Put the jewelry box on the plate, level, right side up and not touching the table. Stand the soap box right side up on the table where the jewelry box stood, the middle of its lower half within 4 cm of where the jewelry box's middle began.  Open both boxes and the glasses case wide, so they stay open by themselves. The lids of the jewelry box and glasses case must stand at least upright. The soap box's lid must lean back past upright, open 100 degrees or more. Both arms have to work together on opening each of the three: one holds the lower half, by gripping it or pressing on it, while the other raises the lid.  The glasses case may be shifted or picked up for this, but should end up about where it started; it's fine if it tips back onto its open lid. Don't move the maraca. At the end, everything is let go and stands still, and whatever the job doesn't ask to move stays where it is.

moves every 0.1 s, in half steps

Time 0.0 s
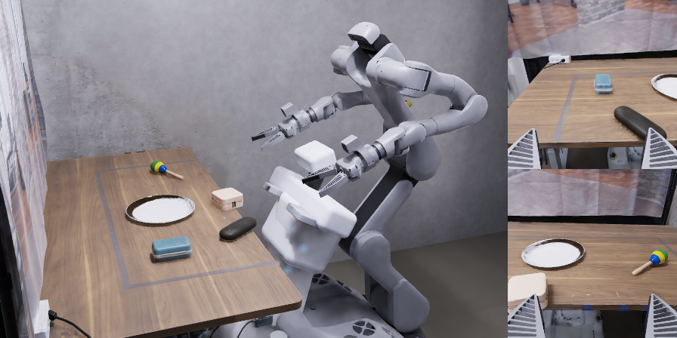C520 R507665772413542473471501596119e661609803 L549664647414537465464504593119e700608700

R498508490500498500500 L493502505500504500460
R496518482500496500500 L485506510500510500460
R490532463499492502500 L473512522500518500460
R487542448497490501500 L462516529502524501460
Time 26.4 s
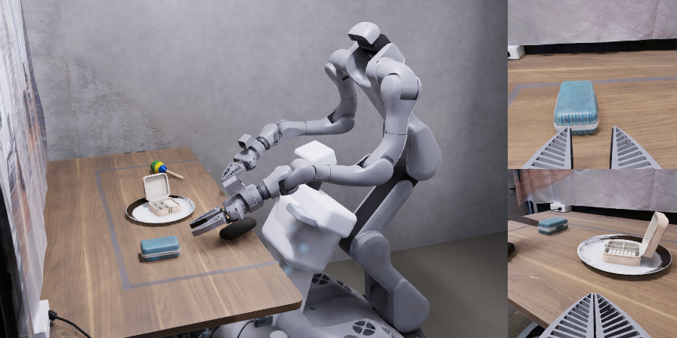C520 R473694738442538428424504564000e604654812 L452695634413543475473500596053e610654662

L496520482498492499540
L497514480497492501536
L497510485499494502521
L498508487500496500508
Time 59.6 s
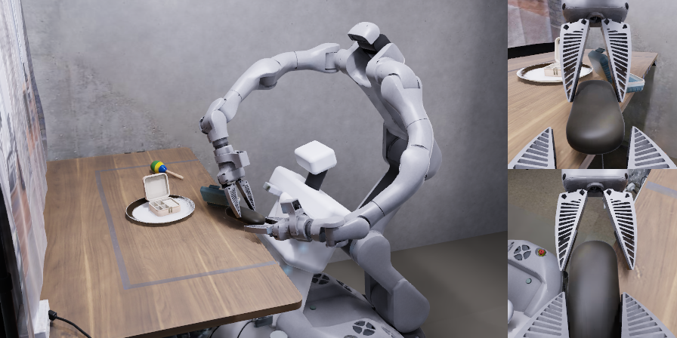C520 R493696672532589469428503431060e513597764 L504704661427525564566501575085e625630625

L503506504
L503504504
hold
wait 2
L504502502500504500495
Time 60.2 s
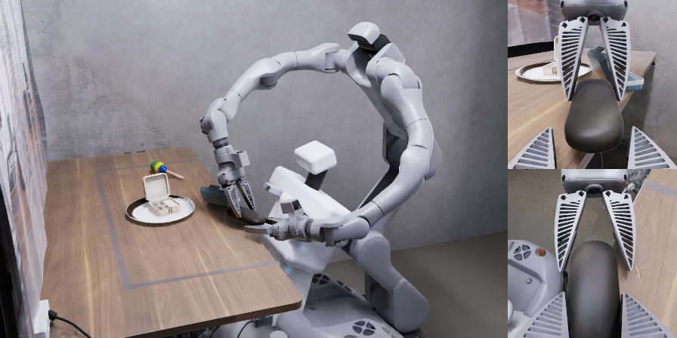C520 R493696672532589469428503431060e513597764 L504704661428526564567501575085e624630625

L505502503500506500495
L498498499499504502490
L500498500499502502490
L500498500500502500490
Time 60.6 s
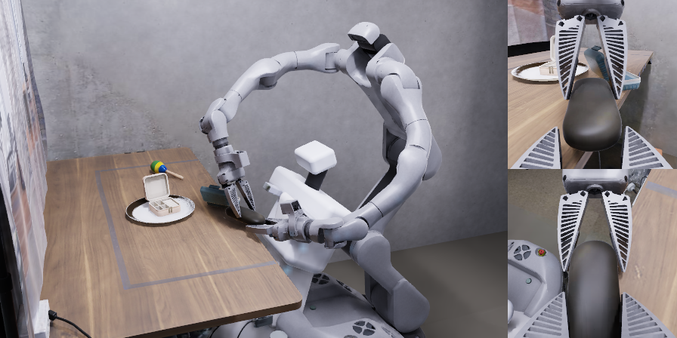C520 R493696672532589469428503431060e513597764 L504705661430526566569501573070e623631625

L502500501500502500490
L500500500500500500490
L500500500500500500490
R500498500498500504500 L500500500500500500490
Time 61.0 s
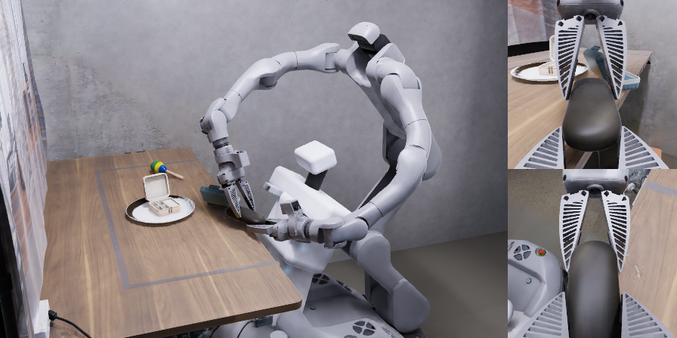C520 R493696672532589469428502431060e513596765 L505705661430526566569501573062e622631625

R500496500494500506500 L500500500500500500495
R501492503491500509500 L499496502502500501495
R500490504487500511500 L499496502502500501495
R500486504483500516500 L498494504502500501505
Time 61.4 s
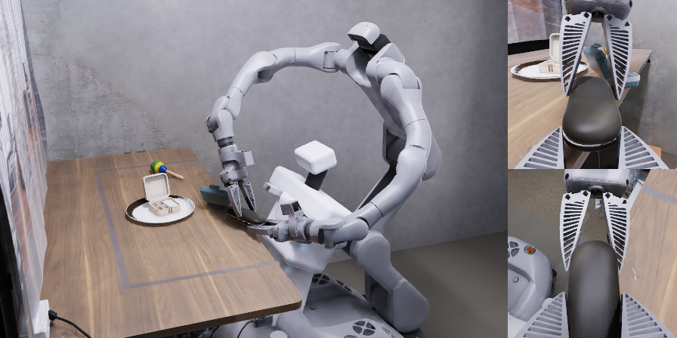C520 R494696672525589462428491431060e509590773 L505706661430527566569500573062e622631625

R500484504481500519500 L498494504
R501484507477500522500 L498494504
R501482507473500524500 L498494504
R502482508472502526500 L498494504
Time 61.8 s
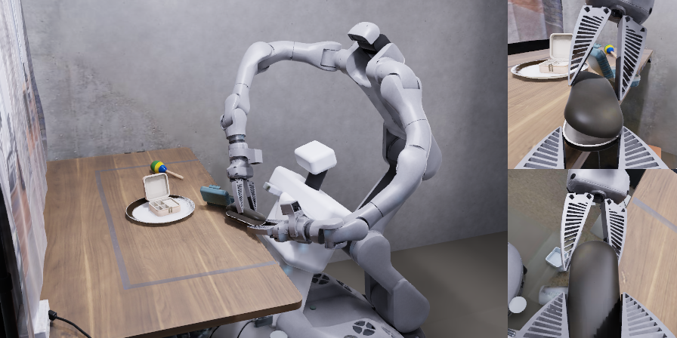C520 R495695673511584447432467434060e507583788 L505706661430527566569500573062e622631625

R502482508472502526500 L498494504
R502484508471502528500 L498494504
R502486508471500528500e511514565 L499494502e494492494
R505486507472500526500e513524561 L499494502e494492494
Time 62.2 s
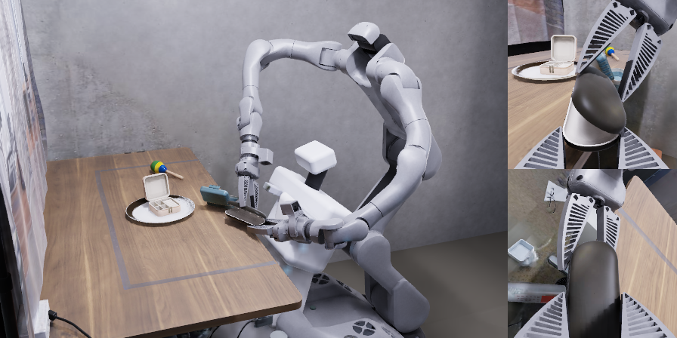C520 R496692674495572431442441443060e508582801 L505705661429526566568500573062e622630625

R506492510471502525500
R506494510471502525500
R506496510471502525500
R503500506484502514500
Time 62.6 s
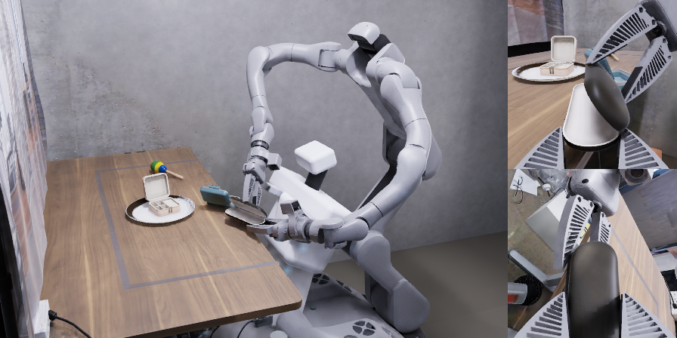C520 R497692676484555418454422457059e511589809 L504705661429526566568500573062e622630625

R503500506486502513500
R503498506480502521500
R503500506482502517500
R503502506485500515500
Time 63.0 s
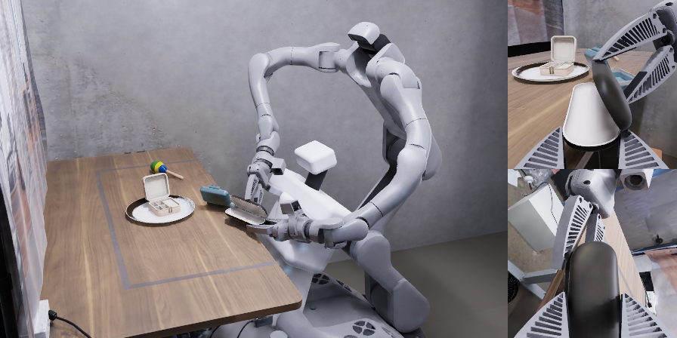C520 R498691677478543413462414467059e512594811 L504705661429526566568500573062e622630625

R502500508482500517500
R503502506485502515500e515542510
R502504505490502510500
R500504504495500504500
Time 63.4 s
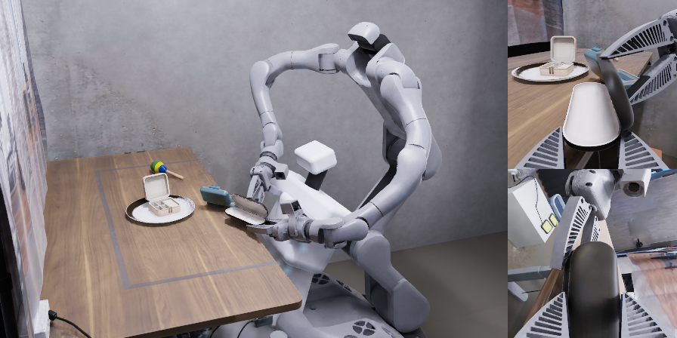C520 R499691677474531409471407476059e515601812 L504705661430526566569500573062e622630625

hold
hold
hold
hold
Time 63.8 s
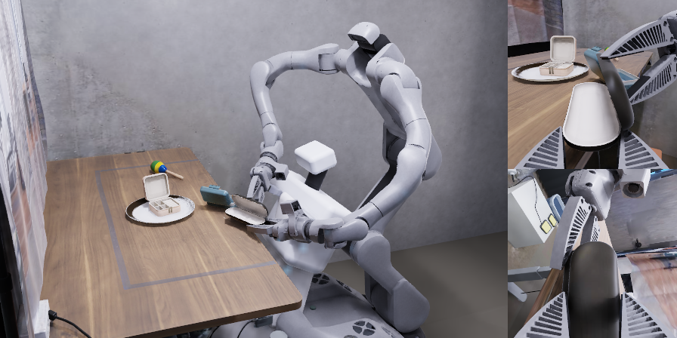C520 R499691678474531408472407477059e515602812 L504705661430526566569500573062e622630625

R497500501500500500518
R497500501500500500518
R497502501501500503511
hold
